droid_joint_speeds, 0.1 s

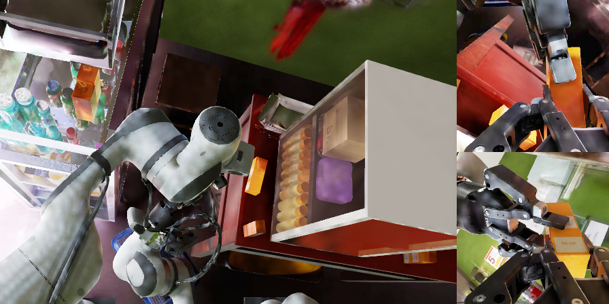R joints -38 -79 102 -127 -51 108 25, 379 42 853, 65 -46 60, 34 -53 -78, 32. L joints -71 -25 31 -121 10 107 13, 391 31 875, 7 -14 -99, 83 56 -2, 33. Camera 129 216 1751, 33 -26 -91, 1 -96 27

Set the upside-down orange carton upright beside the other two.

[0.00, 0.00, 0.00, 0.00, 0.00, 0.00, 0.00, 1.00, 0.01, -0.03, -0.01, -0.03, 0.02, 0.01, -0.02, 1.00]
